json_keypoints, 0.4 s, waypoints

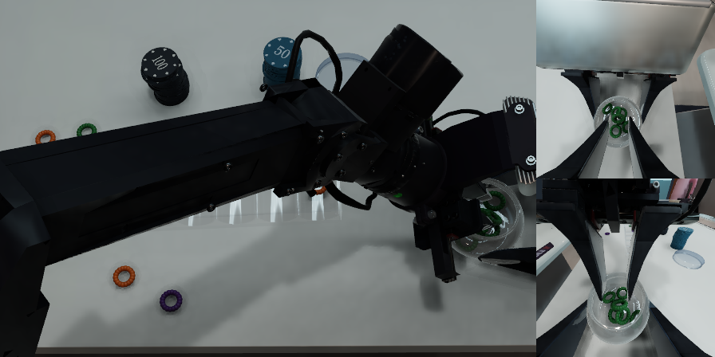R 291 -156 24, 1 93 -35, 100 -1 0, 74. L 289 -142 53, 1 -66 -75, -100 -3 1, 27. Camera 5 3 685, 45 6 -89, 0 -100 -7
{"right": {"points": [290.5, -268.4, 67.0, 244.3, -155.9, 24.4, 337.9, -156.4, 24.4]}, "left": {"points": [288.0, -62.6, 143.0, 265.3, -142.9, 53.7, 312.6, -141.6, 53.0]}}

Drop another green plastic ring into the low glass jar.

{"right": {"points": [290.5, -268.4, 66.8, 264.8, -156.0, 24.5, 317.5, -156.3, 24.5]}, "left": {"points": [294.2, -33.5, 164.7, 272.2, -115.1, 76.6, 318.1, -113.9, 76.0]}}
